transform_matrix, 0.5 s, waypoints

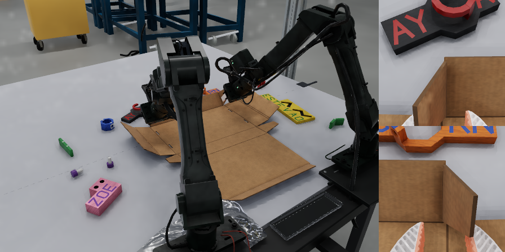R 500 -192 45, 72 -2 -69, -3 -100 0, 30. L 524 125 47, 73 -5 -68, -6 -100 0, 29. Camera -404 589 625, 71 -48 -51, -56 -83 0
right matrix: 0.691 -0.029 0.722 0.500 -0.021 -1.000 -0.021 -0.192 0.723 -0.001 -0.691 0.045; gripper: 0.030
left matrix: 0.681 -0.060 0.730 0.524 -0.038 -0.998 -0.047 0.125 0.731 0.004 -0.682 0.047; gripper: 0.029

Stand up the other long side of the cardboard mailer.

right matrix: 0.670 -0.052 0.740 0.506 -0.032 -0.999 -0.041 -0.203 0.742 0.004 -0.671 0.064; gripper: 0.040
left matrix: 0.669 -0.049 0.742 0.523 -0.036 -0.999 -0.033 0.136 0.742 -0.004 -0.670 0.065; gripper: 0.040
